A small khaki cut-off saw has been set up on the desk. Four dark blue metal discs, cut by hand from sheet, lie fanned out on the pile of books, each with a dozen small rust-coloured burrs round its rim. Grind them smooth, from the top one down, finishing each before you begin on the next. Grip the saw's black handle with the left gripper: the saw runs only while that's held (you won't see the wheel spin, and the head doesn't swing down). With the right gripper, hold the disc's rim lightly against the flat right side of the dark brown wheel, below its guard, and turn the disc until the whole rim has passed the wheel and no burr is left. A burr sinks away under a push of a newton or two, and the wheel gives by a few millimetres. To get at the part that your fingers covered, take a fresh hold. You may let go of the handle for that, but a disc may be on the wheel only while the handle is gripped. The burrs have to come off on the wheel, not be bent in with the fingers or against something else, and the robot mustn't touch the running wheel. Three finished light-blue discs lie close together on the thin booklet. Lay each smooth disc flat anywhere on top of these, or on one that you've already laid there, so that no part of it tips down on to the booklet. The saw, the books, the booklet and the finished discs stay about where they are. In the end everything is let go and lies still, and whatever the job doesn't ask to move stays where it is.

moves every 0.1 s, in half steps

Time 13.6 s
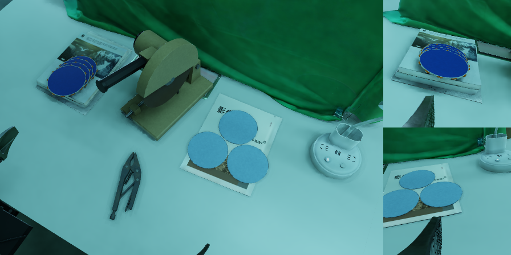C562 R521669263552523582584505446100 L385667337539518590591478465100

L502498504502502512477
L503496510504504523477
L511492524507512551488
L517482536512518573500
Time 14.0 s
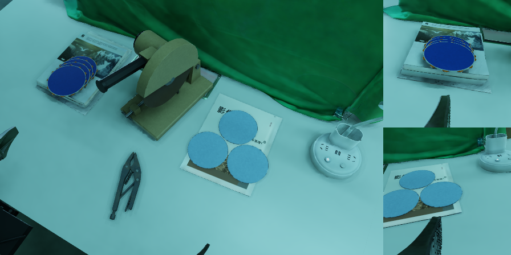C562 R521669263552523582584505446100 L385669339538526589592494462078

L524478557519530594500
L532480571522538604500
L539488588526544606500
L542496598526548606500
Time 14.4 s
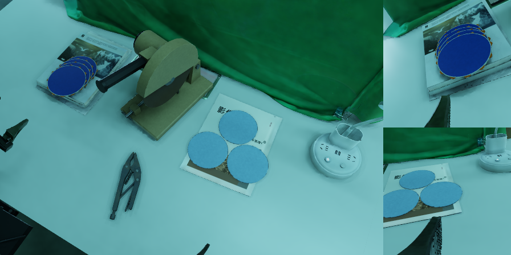C562 R521669263552523582584505446100 L389669350536541584570548447078

L543512609527552604500
L540518603524552590500
L532518580520536566500
L530526579520534562500
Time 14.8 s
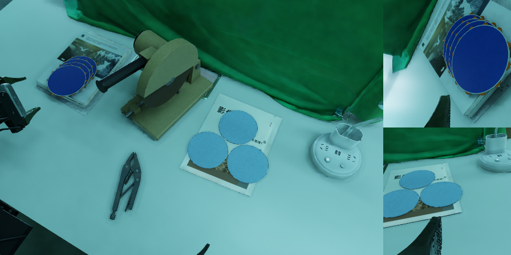C562 R521669263552523582584505446100 L393673365535551579521577441078

L527538588520536566500
L524532582521532559500
L519528565518526545500
L513512536512514523500
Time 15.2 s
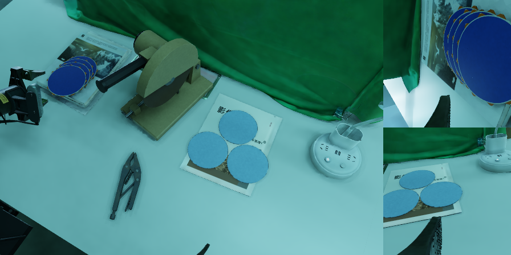C562 R521669263552523582584505446100 L396679376532556577487583445078

L509500520507506508500
L506494511
L505492509
L504494507
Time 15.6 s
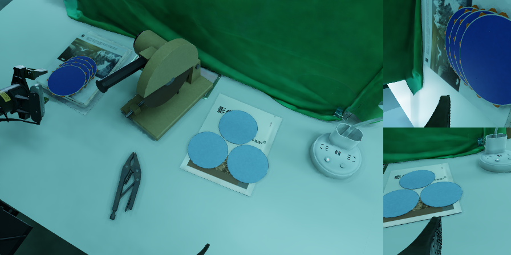C562 R521669263552523582584505446100 L396680378532555577482583448078

L504496507
L503496505
L502498504
hold
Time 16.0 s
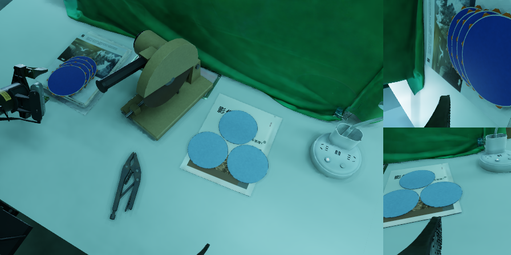C562 R521669263552523582584505446100 L397679378532555577483584448078

hold
hold
hold
L507498517
L512498534
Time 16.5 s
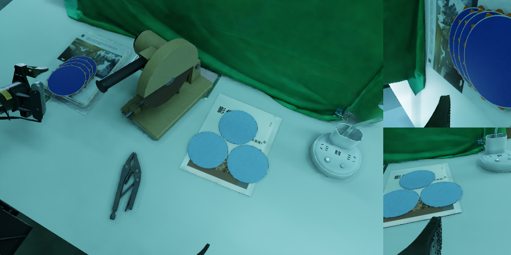C562 R521669263552523582584505446100 L397679380532554578484584448078

L524498578
L534502609
L541510637501498502500
L541520651
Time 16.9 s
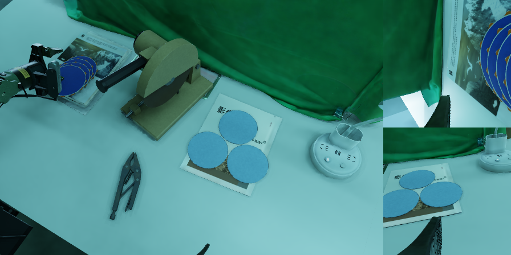C562 R521669263552523582584505446100 L405679399533552578483585450078

L534530634
L526536611498496501500
L513540566
L505540534
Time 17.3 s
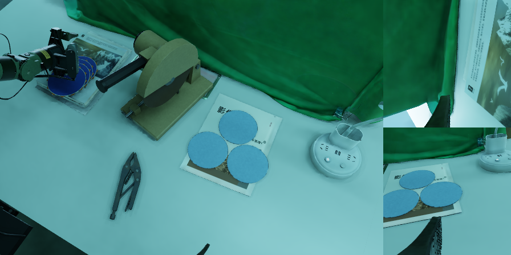C562 R521669263552523582584505446100 L409685417532553579483585450078

L496532509
L494524501
L495516498
L493514495
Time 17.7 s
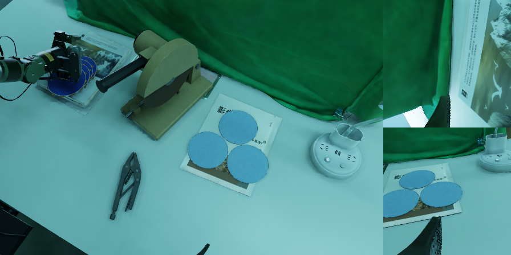C562 R521669263552523582584505446100 L410688418532552579484585450078

L491512487
L489512479
L485514467
L482518455495500503500
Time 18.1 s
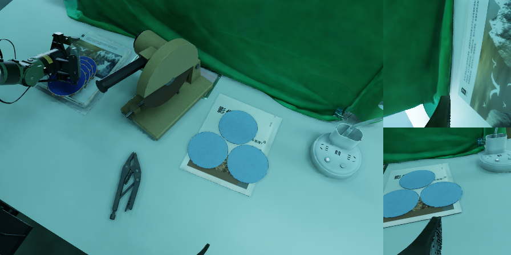C562 R521669263552523582584505446100 L409688416532551580484586452077

L483516452493500504500
L484514454493500504500
L489502472493500504500
L496490489494500501500
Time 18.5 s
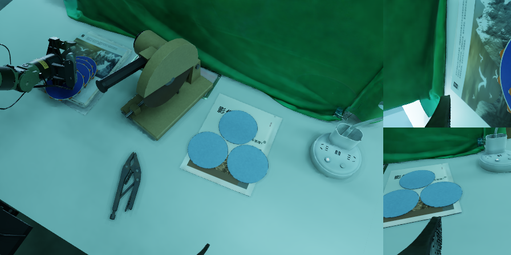C562 R521669263552523582584505446100 L407688412532552580484586451077

L497482495494500501500
L498476496
L489468472496500502492
L479464445496500502493
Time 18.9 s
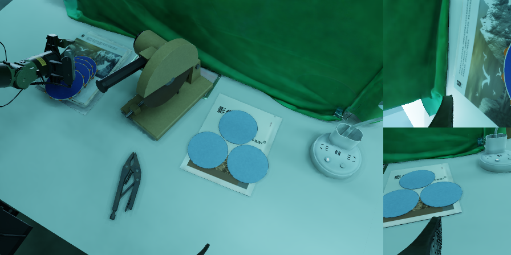C562 R521669263552523582584505446100 L407684410532552579484585450072

L463476395
L451494356496500505500
L449514343498502505500
L452522353505502504500
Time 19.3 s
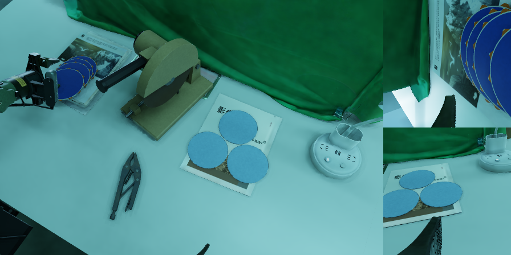C562 R521669263552523582584505446100 L400683388531555578482584449071

L467530402512502500500
L480536443515500499500
L493528479516500496500
L498526492513500495500
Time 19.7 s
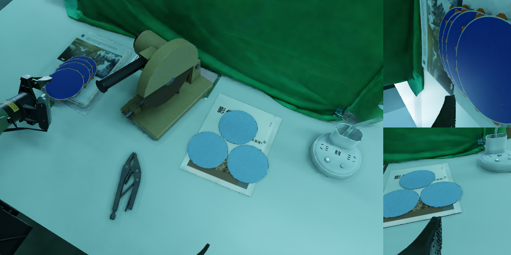C562 R521669263552523582584505446100 L397688379532548581483588455071

L498516496508500498500
L497510495
L496506493
L496508493
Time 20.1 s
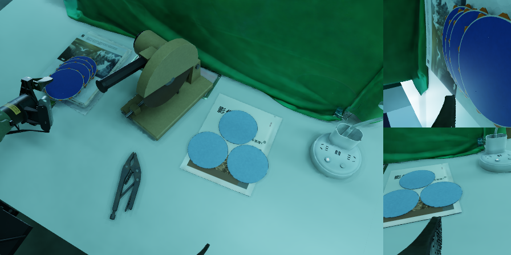C562 R521669263552523582584505446100 L397689379533545583484589458071

L496508493
L495508491
L496506493
L497504495
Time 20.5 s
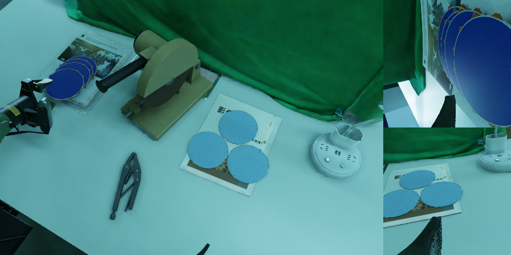C562 R521669263552523582584505446100 L397690378533546583484589457071

hold
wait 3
L501500506
L501502511
L506508524
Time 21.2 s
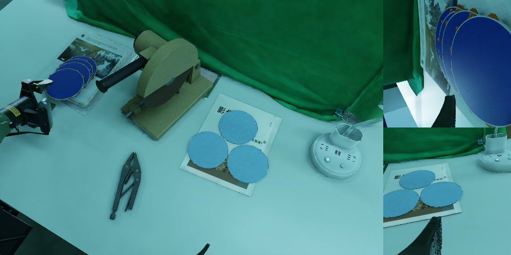C562 R521669263552523582584505446100 L396691378533547582483588457071

L510510535
L514510542
L514512542
L512508534
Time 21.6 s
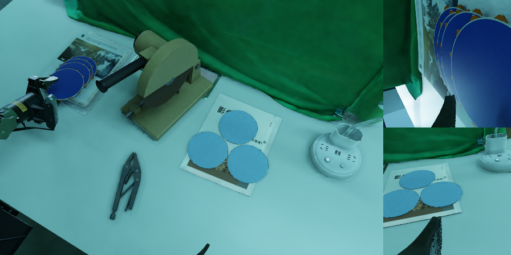C562 R521669263552523582584505446100 L398694384533547582482588456071

L510506526
L507498517502498499493
L503492510502498499493
L500486504505500497485
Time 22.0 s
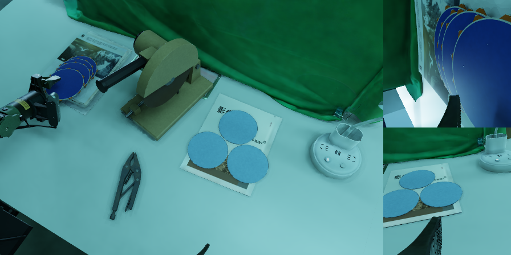C562 R521669263552523582584505446100 L399694385532547582482588456062

L500484500509500495488
R495496512505496509460 L499478498514500492478
R491492521507494517460 L498476496516500491483
R478482551517486539460 L500474500518500490474
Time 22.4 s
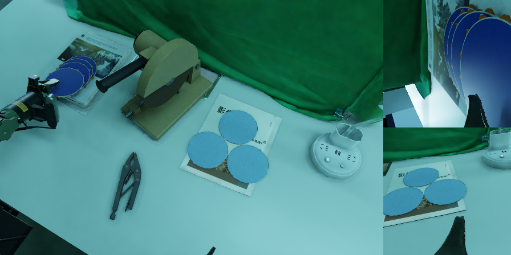C562 R520670265548526584585510448060 L399692385534541585484591462034

R468470575526482556460 L500476500519498492482
R452462604534478575472 L501480502518498490480
R440462619535478586489 L500482504516498491487
R425468630532480592500 L500486504511498494485
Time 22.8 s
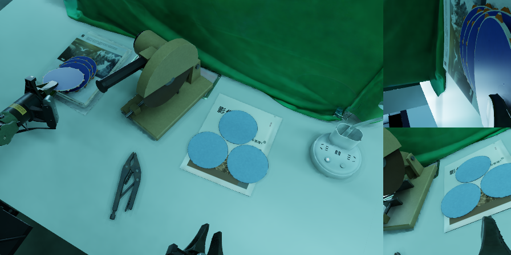C562 R510667281524530592577551463027 L399689385535532588487595470006

R424472624528482589500 L500492504505498497491
R442478591519488565500 L501496502
R423490592515484569500 L500486500
R396502607513478577500 L501474497
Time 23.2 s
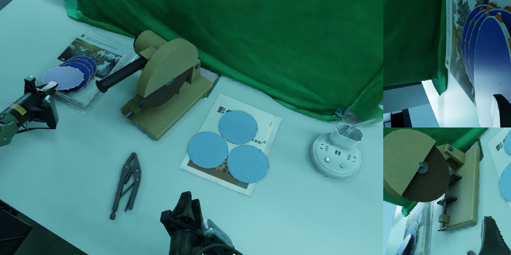C562 R498666297505529596550582473027 L398689385535531588488595471003

R375512614510476590500 L522460486502508495498
R364516610511478594500 L542452473501518493498
R364524593506478590500 L586456449499536489498
R367524577505480584500 L621462429498550488498
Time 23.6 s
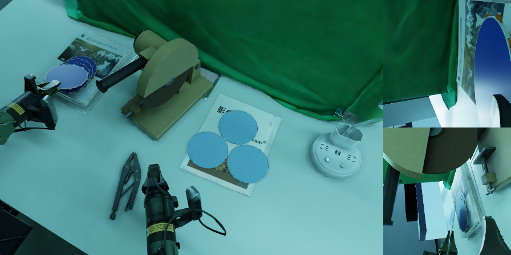C562 R479670313484525595511597476027 L403683381542530586489595473003

R396518552502484563500 L645470407494562485498
R422512533503488546500 L655474391493570483498
R458502519503494526500 L651474372493574483498
R478498510504496511500 L644470362493574483498
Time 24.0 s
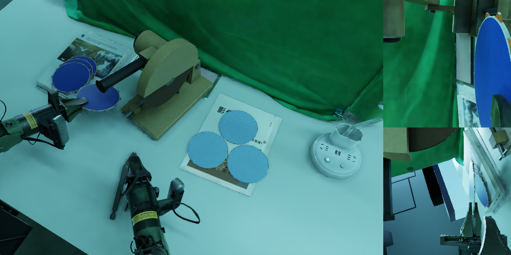C562 R465673319471519594484596476027 L430680362576529558484595473003

R492494507 L626466363494570485498
R496494505 L608462368494564485498
R496496505 L577464399496548489498
R496496505 L555468425497536490498
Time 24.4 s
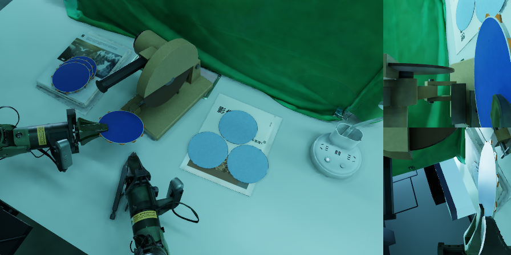C562 R465673319470518594483596477027 L446678342592527528480595475003

R496496505 L532474462500518491498
R496498502 L517480486501508493498
L511482499502502495498
L510480501502502495498
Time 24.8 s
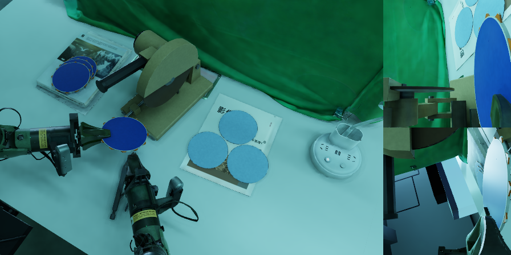C562 R465673320470517594483596477027 L448677338594526523479595476003

L510480501502502495498
L510482501502500495498
L506486503
L504490503
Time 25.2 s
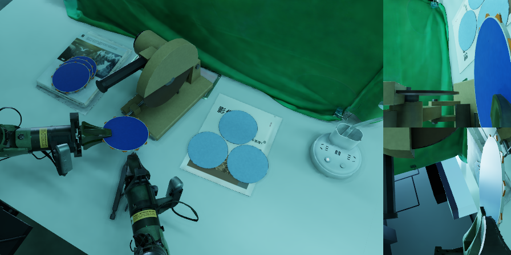C562 R465673320470517594483596477027 L449676338594525522481595476003

L502494504
L501496502
hold
hold
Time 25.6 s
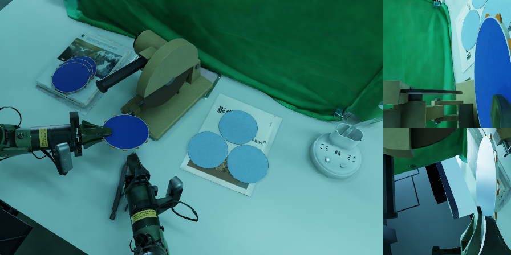C562 R464673320470517594483596477027 L449675338595524522482595476003

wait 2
R499500507
R497502515
R490504533
R488508545
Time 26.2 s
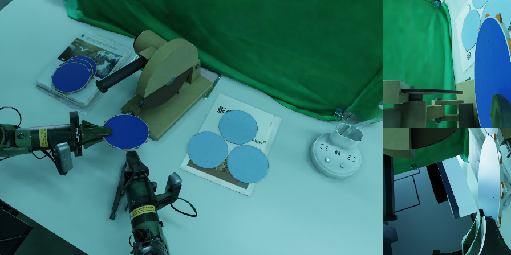C562 R463673323470516594483596478027 L449675338595524522482595476003

R487510551
R487514551
R491514537
R494514526
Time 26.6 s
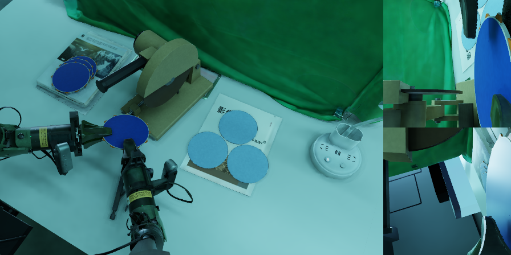C562 R461673331469515594483596479027 L449675338595524522482595476003

R499512514495502498500
R501510506
R503508501496502500473
R504508500496502500473
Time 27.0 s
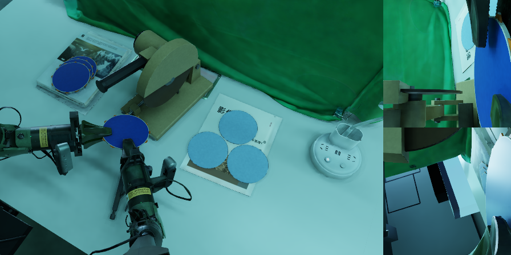C562 R460674332469515594483596479012 L449675338594524522482595476003

R504508500496502500488
R504504500
R504504500
R503504501
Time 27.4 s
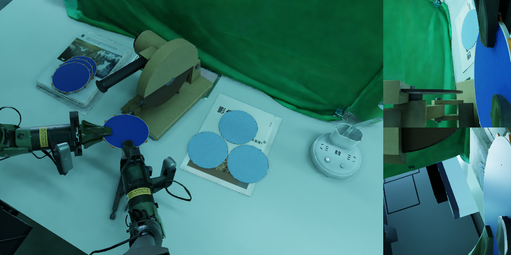C562 R460674332469516594482596478003 L449675338594524523482595477003

R503504501 L500500500500500500524
R503502501 L500500500499500498524
L500500500499502498516
R501492502
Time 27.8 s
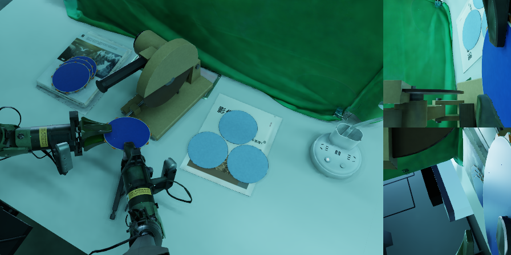C562 R461676332470520593483595475003 L449674338595523522482596476025

R499488503
R498488501 L500504500
R498490501 L500504500
R498490501 L490502499
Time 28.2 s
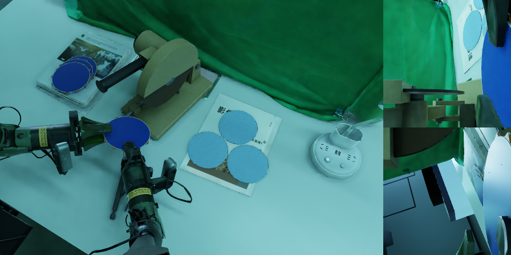C562 R461676332470519593483595475003 L449674338595523522482596476025

R498492501 L479498500
R500494500 L462486498500498500500
L448476496500496500500
L450452516499486498526
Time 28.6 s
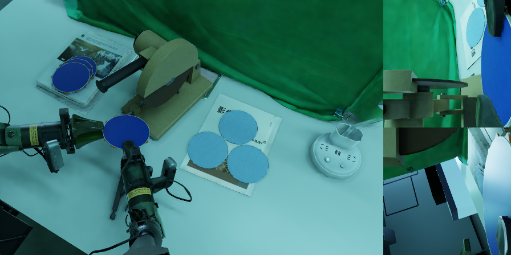C562 R461675332470517594483596477003 L444671339595521524484596477031

L457434537498478496526
R507510508499506494498 L469404565495466491514
R513518516499512489498 L480380584492460486500
R544534535500530479498 L475360589487456480500
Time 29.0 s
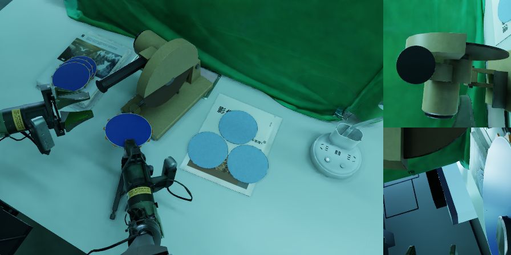C562 R462676334474517595485597479003 L440653349591515539495597474051

R571550550500546470498 L469352585482452476500
R620550557499566464497 L457348571477452470500
R656542556500578462498 L448346563474454464500
R676526543499588464498 L437346548468458458500
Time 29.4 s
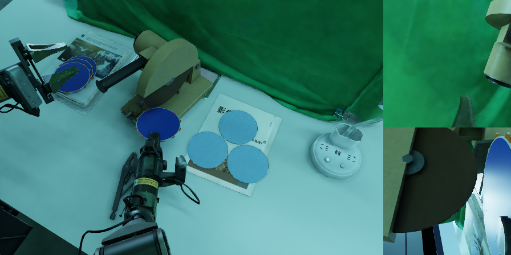C562 R480683343511519598497598481003 L434627361580504560520592467051

R685514534496592468498 L432348537465460453500
R658494526495592478498 L447382529453464455500
R625480525495588487498 L466416525440468457500
R556466531498568501498 L518484524415474465500
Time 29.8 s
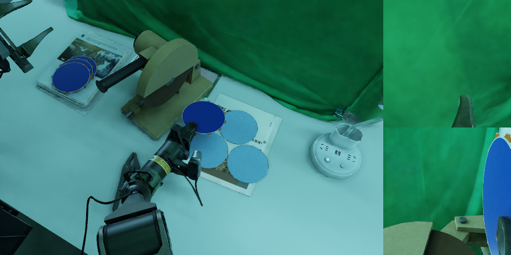C562 R505681350559515579499598482003 L427606365568501574550573453051

R499460539500550512498 L560538522395478471500
R452466542501526515498 L595590503383478482500
R430474543503510514498 L613624486377476492500
R445492532502500508498 L608638459386470503500
